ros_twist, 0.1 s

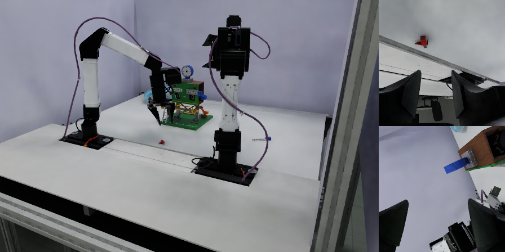R 342 -75 331, 61 69 -40, -40 -17 -90, 90. L 131 15 84, -9 -18 -98, 70 -71 7, 45. Camera -878 -591 513, 84 41 -36, 44 -90 0

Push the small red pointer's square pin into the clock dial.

right_twist: {linear: {x: 0.000, y: 0.000, z: 0.000}, angular: {x: 0.00, y: 0.00, z: 0.00}}
right_gripper: {position: 0.090}
left_twist: {linear: {x: -0.035, y: 0.024, z: -0.082}, angular: {x: 0.17, y: 0.09, z: -0.01}}
left_gripper: {position: 0.044}
